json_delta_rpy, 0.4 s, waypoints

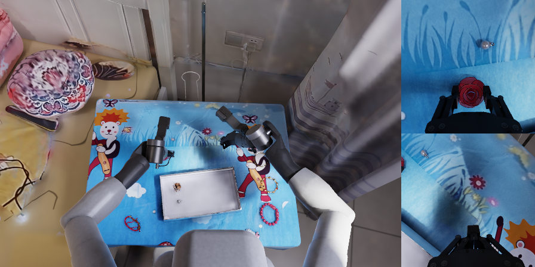R 551 -71 103, 37 38 -85, 72 -69 0, 0. L 521 166 18, 34 -3 -94, -12 -99 -1, 38. Camera 25 36 1281, 42 -1 -91, 1 -100 2

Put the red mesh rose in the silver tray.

{"right": {"position": {"x": -0.1, "y": 0.0, "z": 0.0}}, "left": {"position": {"x": -2.8, "y": -1.4, "z": 11.0}, "rotation": {"roll": -0.1, "pitch": 0.0, "yaw": 0.0}, "grip": 0.00}}
